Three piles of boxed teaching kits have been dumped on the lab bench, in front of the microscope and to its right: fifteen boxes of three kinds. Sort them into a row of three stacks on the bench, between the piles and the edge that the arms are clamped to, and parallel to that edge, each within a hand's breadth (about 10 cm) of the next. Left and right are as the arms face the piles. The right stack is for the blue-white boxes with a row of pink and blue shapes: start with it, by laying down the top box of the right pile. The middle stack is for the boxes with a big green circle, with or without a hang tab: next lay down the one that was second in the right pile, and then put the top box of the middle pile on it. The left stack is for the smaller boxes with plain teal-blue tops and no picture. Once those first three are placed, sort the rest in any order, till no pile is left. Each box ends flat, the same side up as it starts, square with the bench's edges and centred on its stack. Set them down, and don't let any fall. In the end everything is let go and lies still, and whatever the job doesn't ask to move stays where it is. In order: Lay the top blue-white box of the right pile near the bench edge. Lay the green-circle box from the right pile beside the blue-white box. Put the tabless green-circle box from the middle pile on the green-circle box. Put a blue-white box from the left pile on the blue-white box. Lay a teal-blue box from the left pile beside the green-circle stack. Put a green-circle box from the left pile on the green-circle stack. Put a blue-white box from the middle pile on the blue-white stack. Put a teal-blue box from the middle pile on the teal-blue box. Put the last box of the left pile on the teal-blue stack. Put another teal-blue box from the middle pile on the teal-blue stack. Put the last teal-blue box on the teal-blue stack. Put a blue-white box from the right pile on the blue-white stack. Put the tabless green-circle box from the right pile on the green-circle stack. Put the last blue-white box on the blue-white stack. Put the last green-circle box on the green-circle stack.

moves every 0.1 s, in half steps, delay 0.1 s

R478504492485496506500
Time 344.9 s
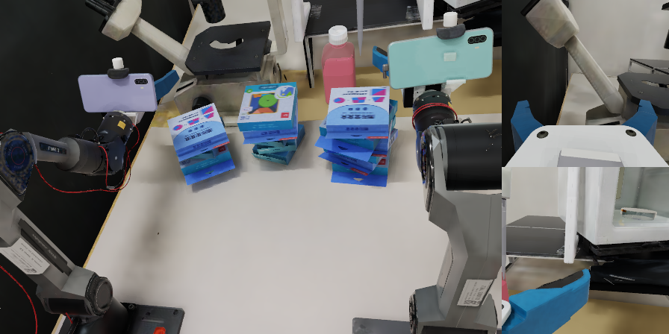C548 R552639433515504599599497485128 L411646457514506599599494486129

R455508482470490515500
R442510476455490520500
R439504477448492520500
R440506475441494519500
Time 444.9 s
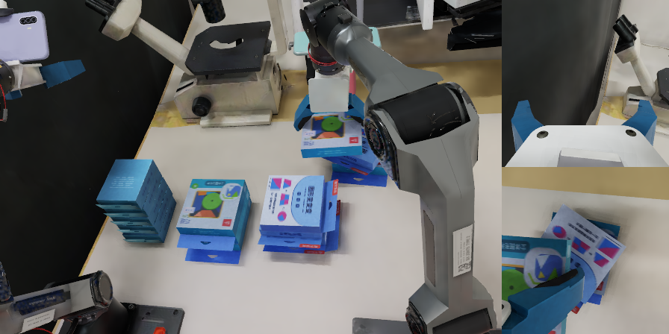C548 R505666411500596530600501497115 L378613422488549587599496516127

R367454436510406500490
R369454440512406502490
R367462439513406503490
R364468439512406504490
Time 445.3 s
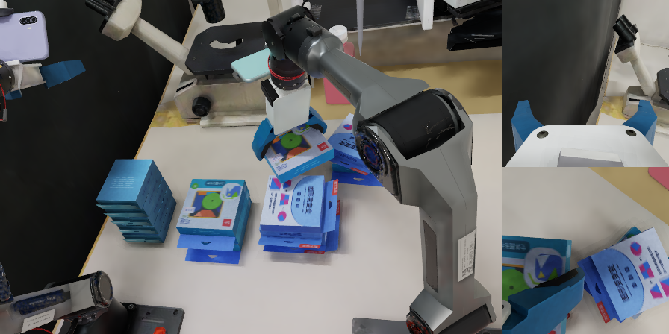C548 R482664399484595526585500553115 L378613422488549587599496516127

R355472437513406506490
R350476438515406507490
R343488430513408506490
R336492426515412507490
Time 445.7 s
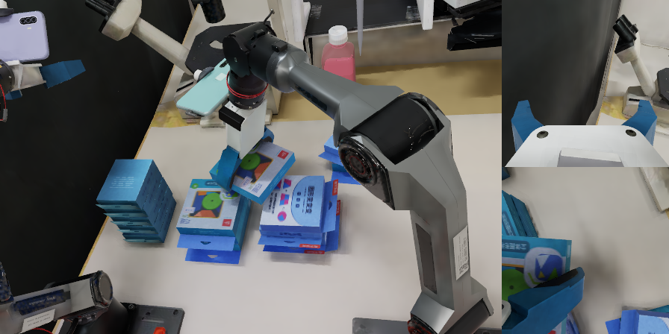C548 R462664389472594519552498585114 L378613422488549587599496516127

R370514444507434503490
R409536460501456498490
R454524484498480499490
R481500498502492501490
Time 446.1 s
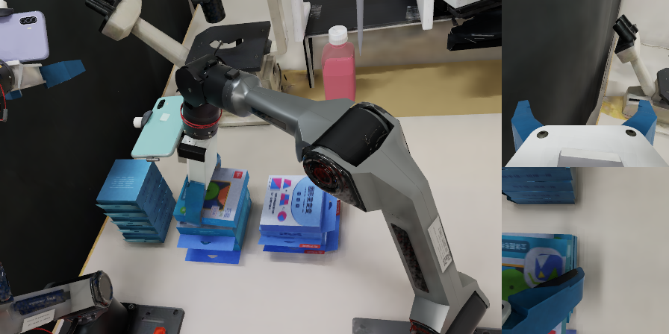C548 R442671379468594508518498598114 L378613422488549587599496516127

R489484504502496504490
R489482504503496505490
R489482504503498505490
R490482502503498505490
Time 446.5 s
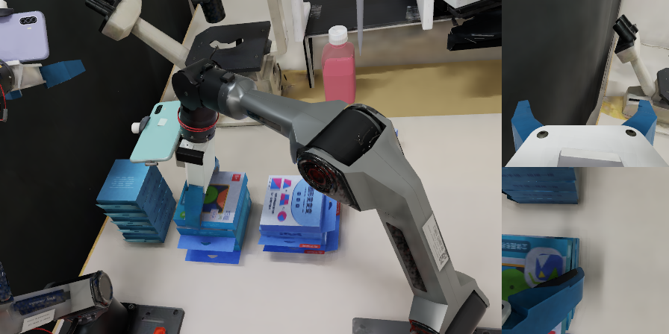C548 R442672379468594508517498599114 L378613422488549587599496516127

R490484502
R492484504
R493486505
R495488503
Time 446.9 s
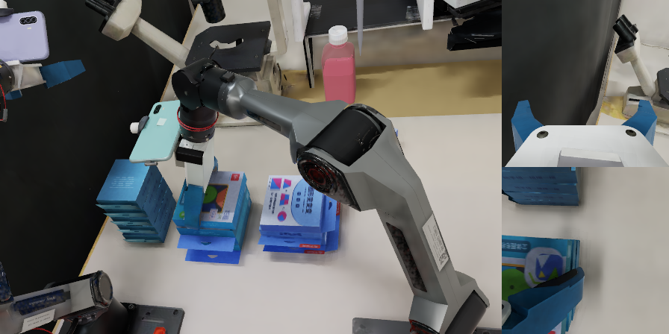C548 R441671379467594508516497599114 L378613422488549587599496516127

R496490502
R499492502
R499494502
hold
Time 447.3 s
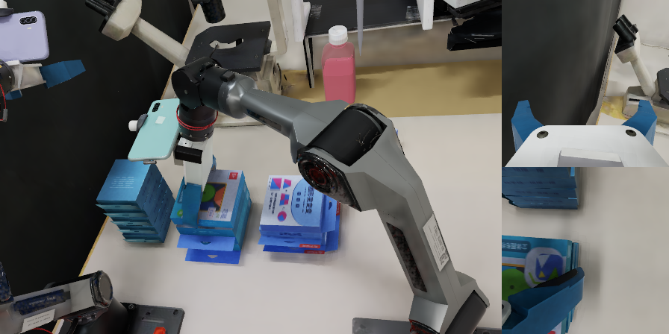C548 R441670380466594509516497599114 L378613422488549587599496516127

hold
hold
R500496500497500503490
R498492499495498506490
R500498500496498505490
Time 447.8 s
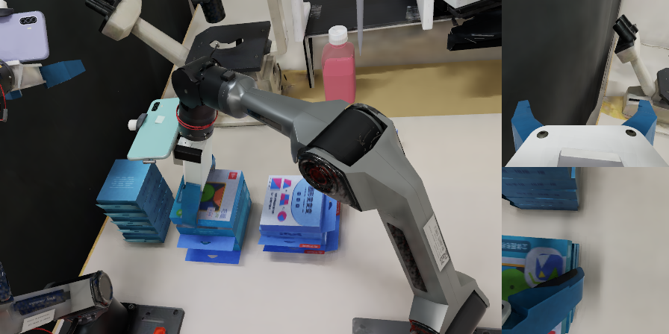C548 R440670379465593508516498599114 L378613422488549587599496516127

R502506501496498502490
R504508501497500497516
R504510501497500497516
R510482503500502503513
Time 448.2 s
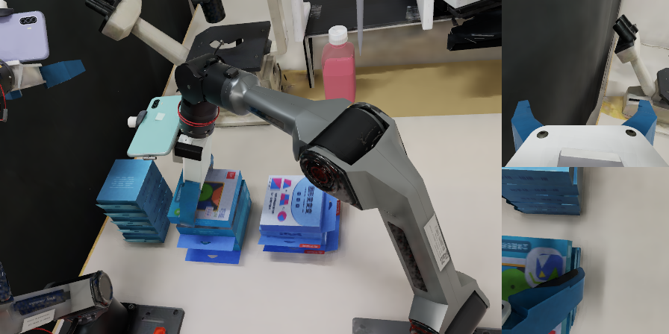C548 R439668380463592507515499599121 L378613422488549587599496516127

R517460501504506508500
R550454517499524527500
R580460534492540545500
R599486549490556551500
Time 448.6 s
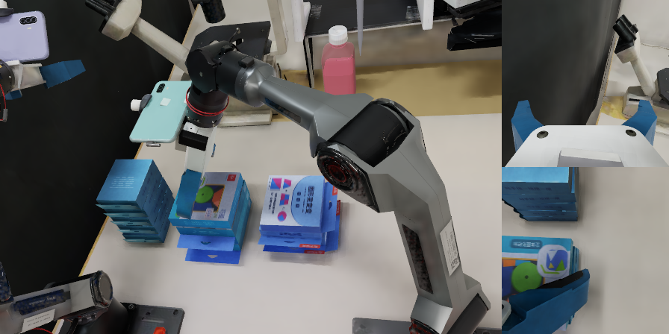C548 R443660381454588511522499597128 L378613422488549587599496516127

R601504556491564552500
R595514551498568547500
R592516549503570544500
R595514548508574538500
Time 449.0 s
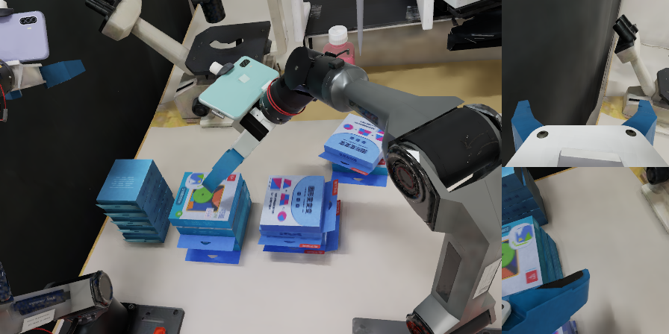C548 R459659389437572529554513583128 L378613422488549587599496516127

R601514551513578531500
R611516554512582520500
R620520556511584512500
R627530556506586502500
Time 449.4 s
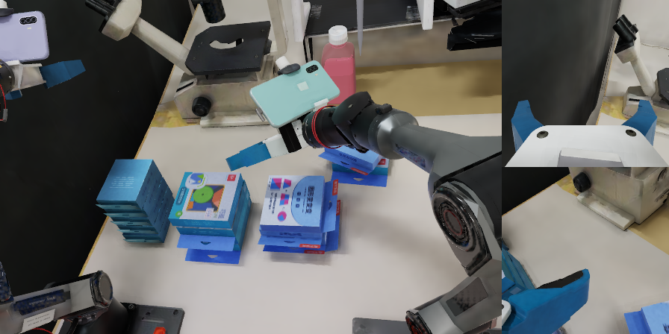C548 R474658398446557562582518555128 L378613422488549587599496516127

R629542553501586496500
R632552550492584488500
R632556547485584483500
R625562542474582481500
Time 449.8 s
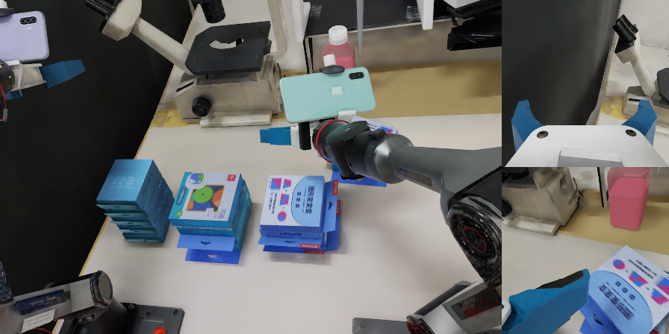C548 R494661408482555581598516511128 L378613422488549587599496516128

R619556540471580482500
R612554537464578487500
R610556532459576493500
R598564525464564500500
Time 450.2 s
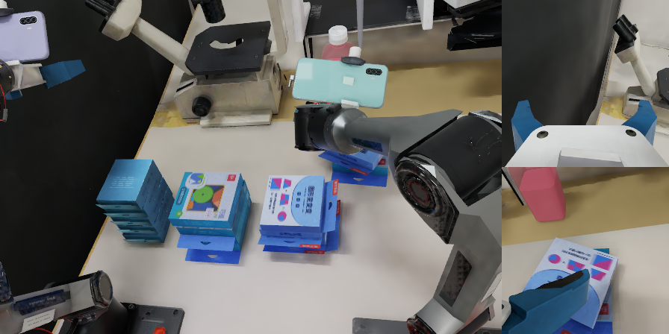C548 R514668418526568569591507459128 L378613422488549587599496516128

R587570519469550503500
R555556508479528501500
R526538503488512498500
R510522498494502498500
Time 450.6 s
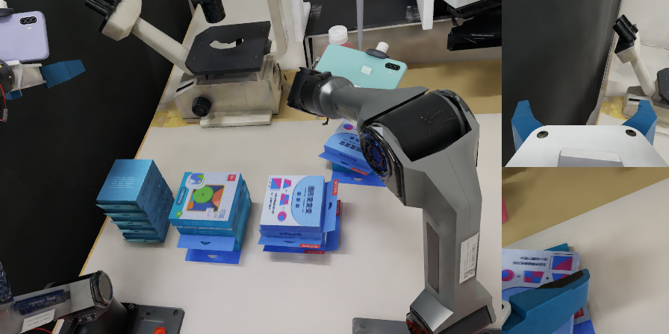C548 R525675420539576552579502439128 L378613422488549587599496516128

R506516499
R506516499
R504516501
R504514501
R503510500
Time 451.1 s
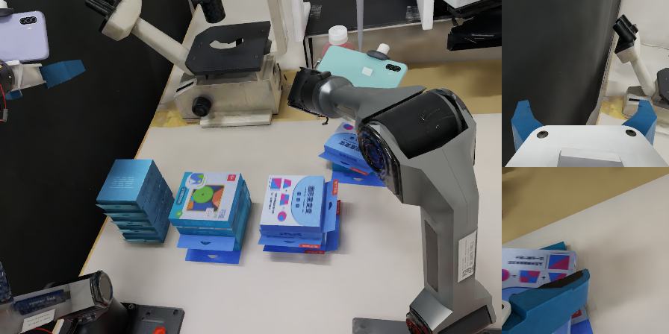C548 R525676420539576551579501438128 L378613422488549587599496516128

R502504501
hold
hold
hold
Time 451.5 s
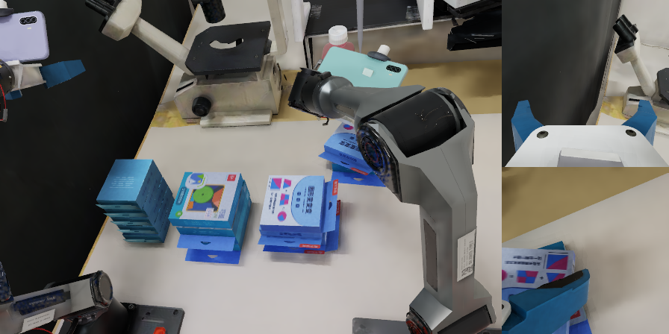C548 R525677420539576551579500439128 L378613422488549587599496516128

hold
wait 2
R501528498
R498554499
R498556499
